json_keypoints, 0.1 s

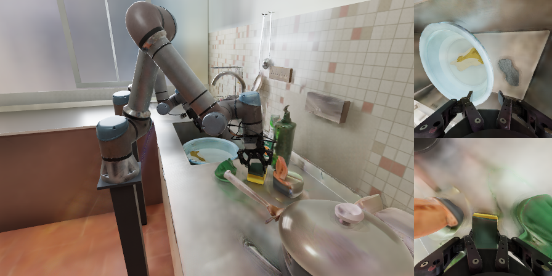R 540 -443 231, 15 -7 -99, -79 59 -17, 54. L 478 178 183, 40 -31 -86, 0 94 -34, 67. Camera 130 -1134 701, 25 89 -38, 96 -28 0
{"right": {"points": [521.9, -434.8, 348.9, 569.8, -465.3, 236.9, 510.8, -421.5, 224.5]}, "left": {"points": [429.9, 215.0, 285.9, 478.0, 218.9, 167.7, 478.3, 136.7, 197.4]}}

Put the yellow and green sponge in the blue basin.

{"right": {"points": [522.2, -435.7, 374.3, 554.7, -454.5, 259.1, 527.4, -434.3, 253.2]}, "left": {"points": [429.7, 215.0, 285.7, 477.9, 218.7, 167.7, 478.3, 137.1, 197.2]}}
